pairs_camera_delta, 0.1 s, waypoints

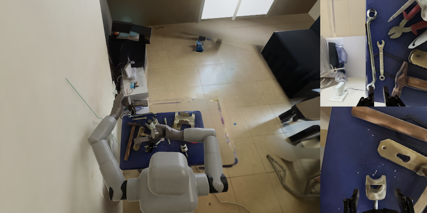R -94 314 1318, -32 55 77, -22 -84 50, 70. L -207 49 1397, 17 36 92, 13 92 -38, 18. Camera 1348, -2 -51 -86

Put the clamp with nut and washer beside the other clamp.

R: position x=+1 y=+17 z=+25 rotation rx=-0.1 ry=+0.5 rz=+0.4 | L: position x=+0 y=+0 z=+0 rotation rx=-0.1 ry=-0.3 rz=+0.3 grip=-1
